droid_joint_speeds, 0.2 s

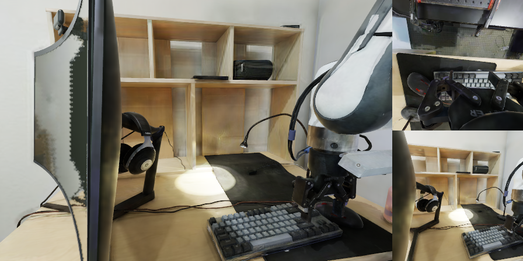R joints 1 -9 10 -167 5 158 1, 329 59 107, -2 0 -100, -7 100 0, 88. Camera 18 407 375, 97 -16 -16, -16 -99 0

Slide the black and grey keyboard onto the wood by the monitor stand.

[-0.08, 0.24, -0.05, 0.00, -0.12, 0.27, -0.01, 0.00]
